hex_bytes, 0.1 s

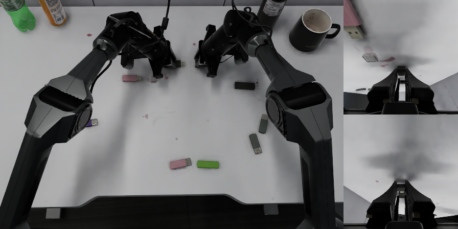R 96 836 494, -35 93 9, -1 9 -100, 18. L 15 835 489, 51 86 7, 0 -8 100, 18. Camera 852, 2 93 37, 100 -2 0

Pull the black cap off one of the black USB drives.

7FC7F77F8800800800ED47FD7FE805800800800F1E
